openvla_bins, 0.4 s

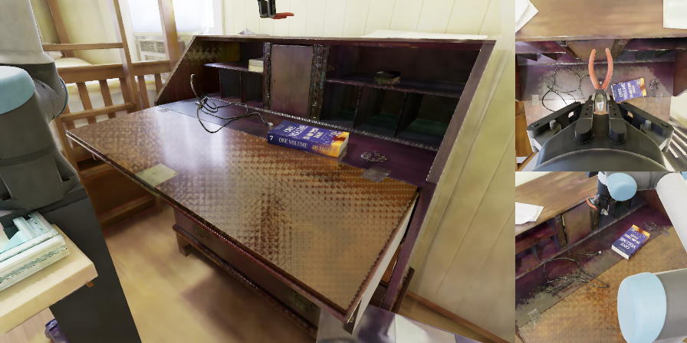R 25 -419 676, 11 81 58, 74 33 -59, 17. Camera 271, 0 -88 -47

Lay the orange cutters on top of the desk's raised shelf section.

189 106 184 128 145 136 0
